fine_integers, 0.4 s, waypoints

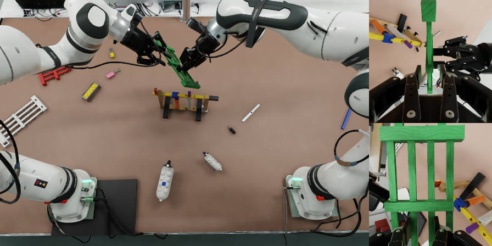R 418 35 302, -38 67 -64, 33 -54 -77, 37. L 430 97 351, -15 -73 -66, 39 -66 64, 34. Camera -85 30 1055, 34 0 -94, -1 -100 0
41845,3502,30191,-21934,-6048,2650,3711,43036,9719,35066,22903,3934,-3755,3381

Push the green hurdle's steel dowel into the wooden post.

41835,3450,30220,-21915,-6058,2637,0,42900,8082,33352,22892,3911,-3801,3347
